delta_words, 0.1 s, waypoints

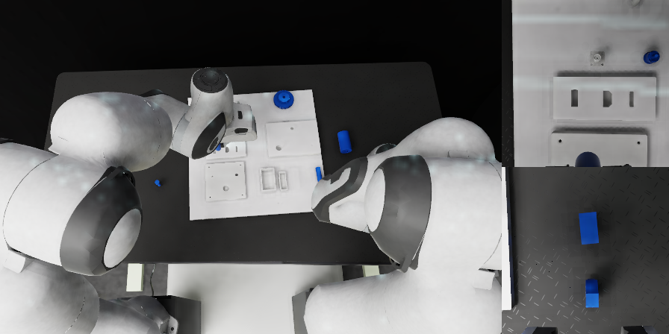R 264 989 275, -1 100 -3, 100 1 5, 32. L -100 932 415, -4 100 -4, 100 5 8, 15. Camera 1057, -1 94 35, 100 1 0

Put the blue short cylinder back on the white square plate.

R right 3 away 4 tipaway 1 tipright 1 close 1 L right 82 down 18 away 22 tipnear 2 tipleft 1 close 15
